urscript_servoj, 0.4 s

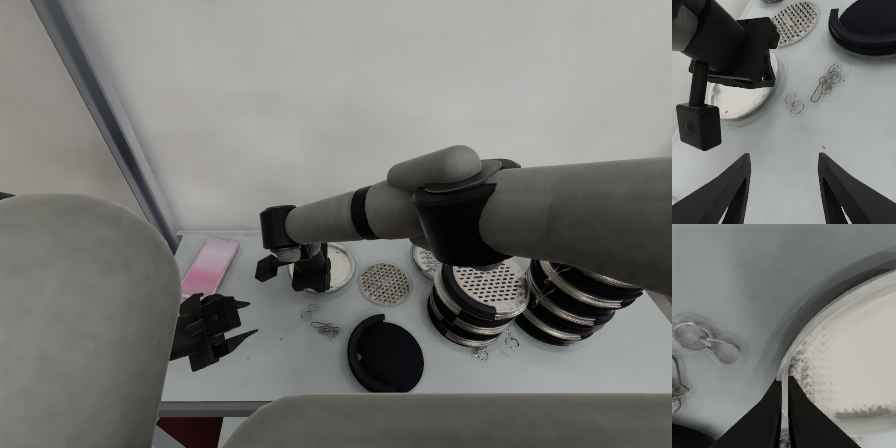R joints -57 -25 -101 -39 27 59 -40, 465 80 24, 5 -21 -98, 100 0 5, 4. L joints -20 91 -68 -117 5 -27 4, 344 199 111, 53 -68 -50, -84 -35 -42, 43. Torso joints 709. Base. Camera 65 63 618, 71 -2 -71, -1 -100 2
servoj([-0.9916, -0.4420, -1.7596, -0.6778, 0.4627, 1.0229, -0.6953]) # right
rq_move(244) # right
servoj([-0.3429, 1.5857, -1.1829, -2.0477, 0.0863, -0.4699, 0.0735]) # left
rq_move(134) # left
set_torso([0.709])
set_base([0.000, 0.000, 0.0000])

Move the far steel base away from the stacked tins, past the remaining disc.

servoj([-0.9597, -0.4598, -1.7645, -0.6361, 0.4356, 1.0051, -0.6975]) # right
rq_move(255) # right
rq_move(131) # left
set_base([0.000, 0.000, -0.0001])
